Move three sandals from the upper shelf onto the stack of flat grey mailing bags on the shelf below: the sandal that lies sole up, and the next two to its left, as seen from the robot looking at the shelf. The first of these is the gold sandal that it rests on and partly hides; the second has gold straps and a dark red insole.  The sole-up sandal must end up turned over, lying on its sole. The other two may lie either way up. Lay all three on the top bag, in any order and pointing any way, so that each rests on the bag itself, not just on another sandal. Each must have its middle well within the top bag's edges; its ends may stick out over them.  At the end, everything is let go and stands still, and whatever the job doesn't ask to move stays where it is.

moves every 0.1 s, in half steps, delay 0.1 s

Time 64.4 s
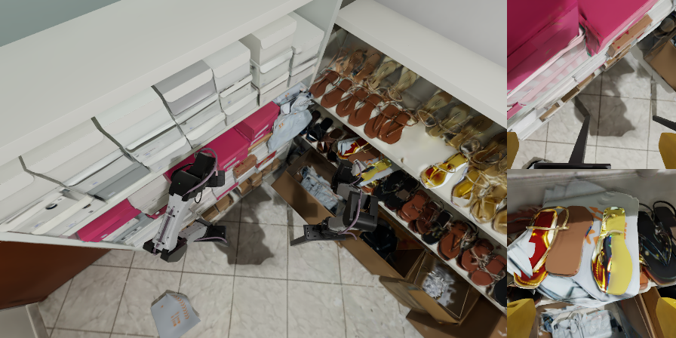C566 R640753360575543550554504416081 L450697329497588547600501504094

R493516479
R493518481
R493516481
R495510488
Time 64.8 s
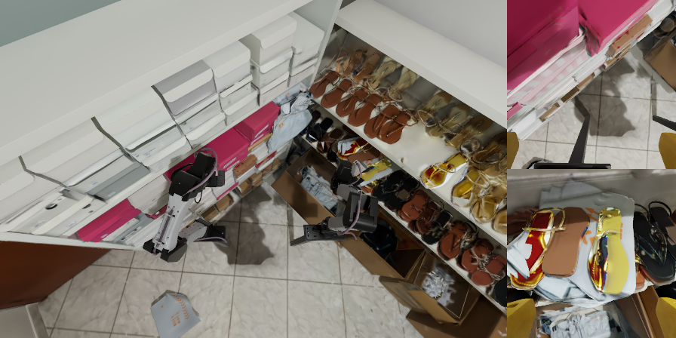C566 R640754358576543548552503415081 L450697329497588547600501504094

R496502494
hold
hold
hold
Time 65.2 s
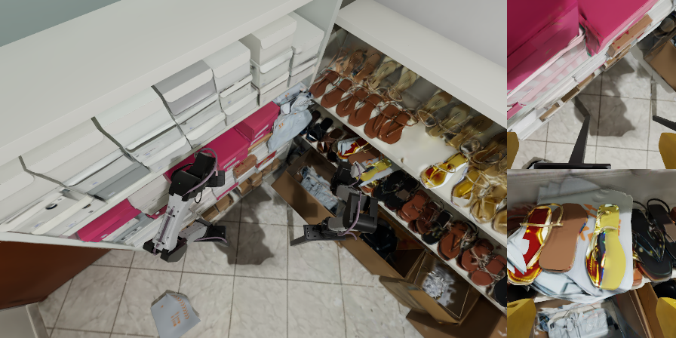C566 R639754357576544548552502415081 L450697329497588547600501504094

hold
hold
hold
hold
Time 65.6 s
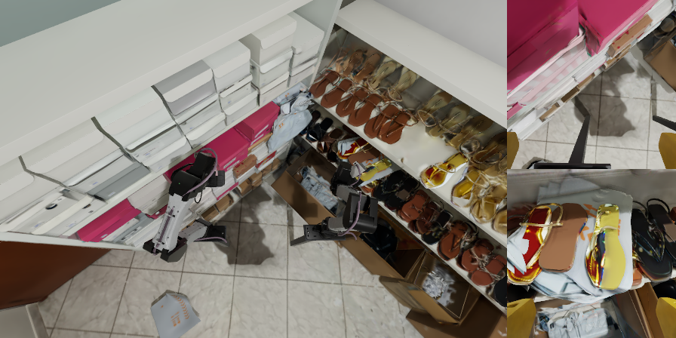C566 R639754357576544548552502415081 L450697329497588547600501504094

hold
hold
hold
hold
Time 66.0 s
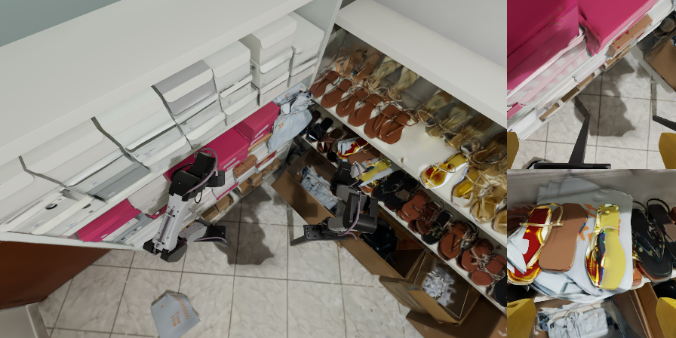C566 R639754357576544548552502415081 L450697329497588547600501504094

hold
hold
hold
hold
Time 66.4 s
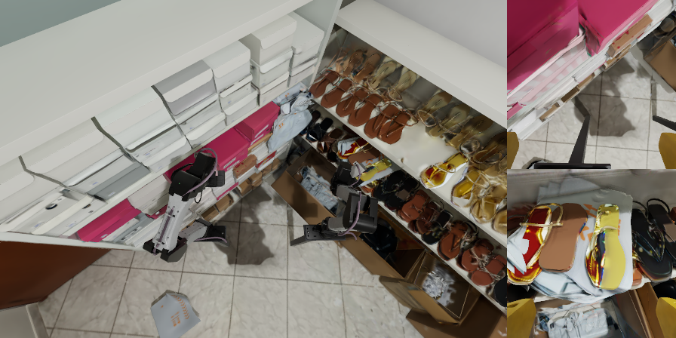C566 R639754357576544548552502415081 L450697329497588547600501504094

done
